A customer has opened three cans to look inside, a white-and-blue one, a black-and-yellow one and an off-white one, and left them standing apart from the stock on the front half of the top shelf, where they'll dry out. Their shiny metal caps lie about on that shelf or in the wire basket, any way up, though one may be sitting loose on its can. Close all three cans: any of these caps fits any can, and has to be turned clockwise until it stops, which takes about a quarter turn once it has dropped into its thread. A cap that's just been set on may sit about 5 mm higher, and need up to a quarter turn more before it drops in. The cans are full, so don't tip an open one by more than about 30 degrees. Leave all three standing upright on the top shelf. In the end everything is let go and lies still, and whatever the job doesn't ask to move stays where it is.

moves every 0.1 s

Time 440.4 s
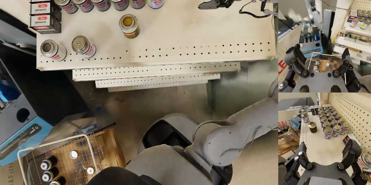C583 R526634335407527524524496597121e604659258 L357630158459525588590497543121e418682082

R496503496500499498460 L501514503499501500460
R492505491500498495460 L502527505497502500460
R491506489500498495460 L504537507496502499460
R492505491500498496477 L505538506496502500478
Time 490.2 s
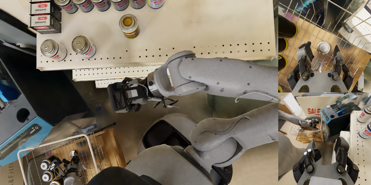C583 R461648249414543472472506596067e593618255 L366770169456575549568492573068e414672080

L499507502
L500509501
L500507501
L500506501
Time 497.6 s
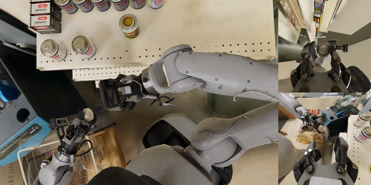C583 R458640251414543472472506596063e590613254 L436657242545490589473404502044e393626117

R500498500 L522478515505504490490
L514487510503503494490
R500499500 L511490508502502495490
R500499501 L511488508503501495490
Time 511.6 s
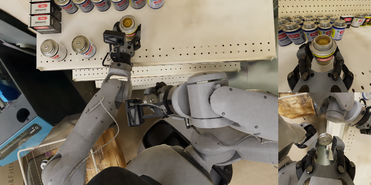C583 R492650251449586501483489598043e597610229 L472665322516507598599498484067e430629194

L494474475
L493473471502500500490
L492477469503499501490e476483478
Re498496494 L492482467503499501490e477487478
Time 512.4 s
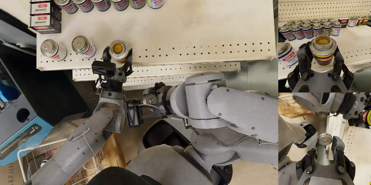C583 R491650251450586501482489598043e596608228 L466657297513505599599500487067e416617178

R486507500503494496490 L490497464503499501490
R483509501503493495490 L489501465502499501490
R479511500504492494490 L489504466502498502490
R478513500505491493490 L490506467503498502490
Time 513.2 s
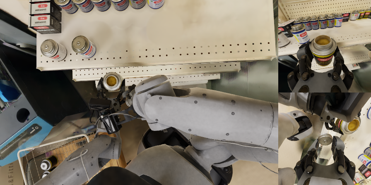C583 R475659251463593503458480589043e575593234 L457668271507501600599507492067e404620167

R477514499505491493490 L491528480502499502490
R478515499505491493490 L490529482502498503490
R478515499505491493490 L491531483501498502490e498515508
R477515498504490493490 L491532485501499502490e500515509
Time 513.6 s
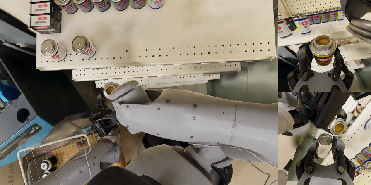C583 R466664251470595506446478581043e561588236 L454680264505499600599510495067e402627168

R477515498504490493490 L492533486501499503490
R477518499505491493490 L492533487502498503490
R478521499505491494490 L493532488502498503490
R480521498504492494490 L494530489501498503490e501522509
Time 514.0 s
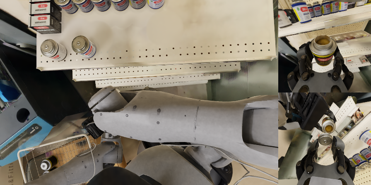C583 R458671251476597510434477572043e547586238 L450693258502498600599515498067e400636171

R487515498502495495490 L496519492e503512508
R491515499501497497490 L499507497
R493517500
R496517500 L501497501
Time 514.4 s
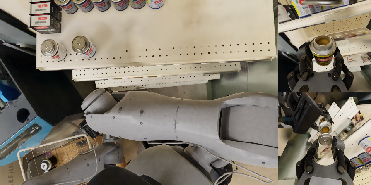C583 R454675251478597511432477569043e540586239 L450697257501498600599516499067e401639172

R498515499500498498490 L501497501
R498513500 L501497501
R498511499 L500497500e505495505
R499509499 L500498500e505494505
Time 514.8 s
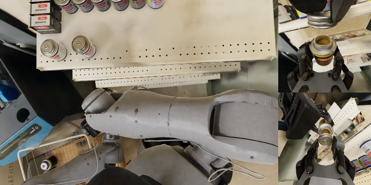C583 R452680251479597511431477568043e537587240 L450697257501498600599515499067e401638173

R499508499
R499508499
R500508499
R500507500500499498490
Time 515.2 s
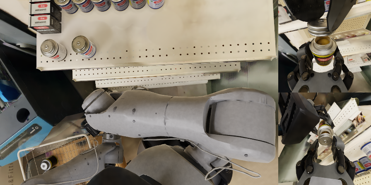C583 R452682251479597511430477568043e536587241 L450697257502497600599516499067e402638173

R500505500
R500503500
hold
hold
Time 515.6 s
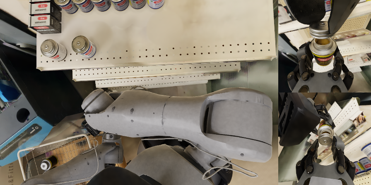C583 R452683251480597511430478568043e534587241 L450697257502497600599516499067e402637174

hold
hold
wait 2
R499503500
R498507500
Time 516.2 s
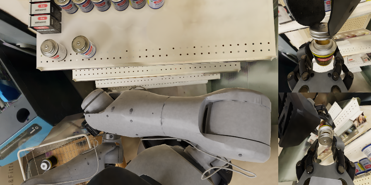C583 R451684251480597511430478568043e534588241 L450697257502497600599516499067e402637174

R498509501
R499510501
R500510501
R500510500
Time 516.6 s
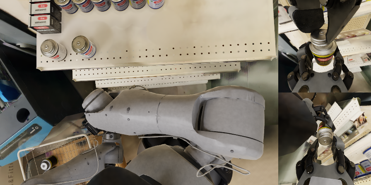C583 R450687251480597511430478568043e532588242 L450697257502497600599516499067e402637174

R500509500
R500507500
R501505499
R500504499 L501499501
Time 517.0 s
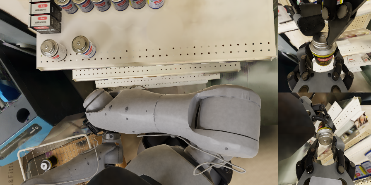C583 R450689252480597512430478568043e530589242 L449697257501498600599516499067e402637174

R500505499
R500505499497515502490
R500504499494530503490 L502498500
R503502500494535503490 L503496500
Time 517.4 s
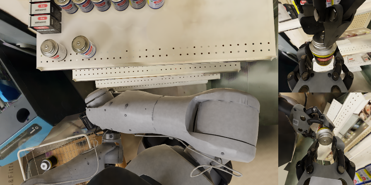C583 R450690252480597511453480586043e529588240 L449698257501499600599516499067e402637174

R504501500494535503490 L503496501
R504501500494535503490 L502496501
R503501500493535503490 L502496501
R503502500493535503490 L501497501
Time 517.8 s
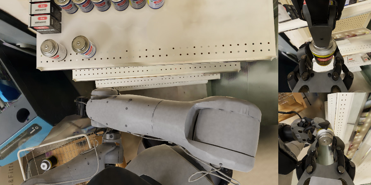C583 R450690252481597512503489599043e529587237 L449697257501498600599516499067e402637174

R503501500494535502490 L501497500
R502501499494535502490e496498489 L500498500
R502501499495535503490
R502501500495535503490
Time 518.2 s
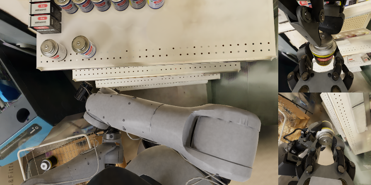C583 R450690252483598513554498584043e528587233 L450697257502498600599516499067e402637174

R502501500495535502490
R502501499495536502490
R501501499495536503490 L499503500
R501501499494536504490 L499503500
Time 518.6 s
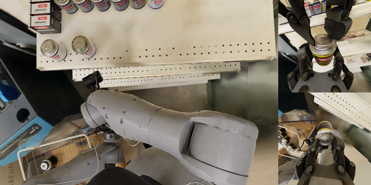C583 R450690253485598513589507545043e526587230 L450696257502497600599516499067e402637174

R502501500494535504490 L499502500
R502501500494535504490e490499468 L499502500
R502501500495536504490e487501463 L499502500
R502501500498521502490
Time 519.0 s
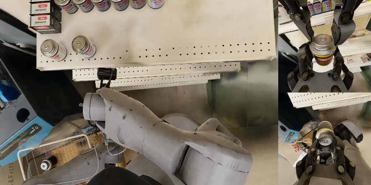C583 R450690253485598512599515497043e524586220 L450696257502497600599516499067e402637174

R502502501500505500490
R502503501
R502503500
R500500500
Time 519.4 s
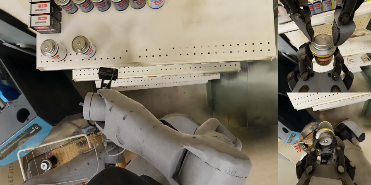C583 R450690253485598512599516495043e523587219 L450696257502497600599516499067e402637174

hold
hold
hold
hold
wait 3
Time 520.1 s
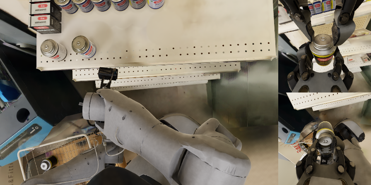C583 R450690253486598512599515494043e523587219 L450696257502497600599516499067e402637174

R500500500500500501514
R500500500500500501514
R500500500500500500512
hold
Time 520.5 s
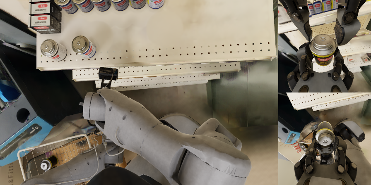C583 R450690253485598512599515494055e523587220 L450696257502497600599516499067e402637174

hold
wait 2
R500500500504479498500
R500500500507458495500
R499501494505451494500
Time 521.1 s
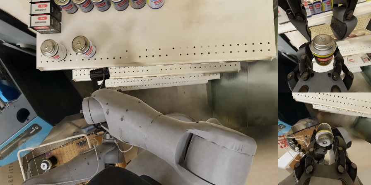C583 R450690255485598515596511524055e525586226 L450696257502497600599516499067e402637174

R499501494505451493500
R499501496506451493500e503501512
R499500497507451494500e501500503
R502500500508451493500
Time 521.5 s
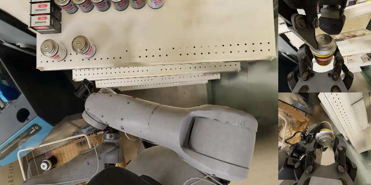C583 R450690253484598514547495588055e527587234 L450696257502497600599516499067e402637174

R502500499508451493500
R501501499504473496500
R501501499501494499500
hold
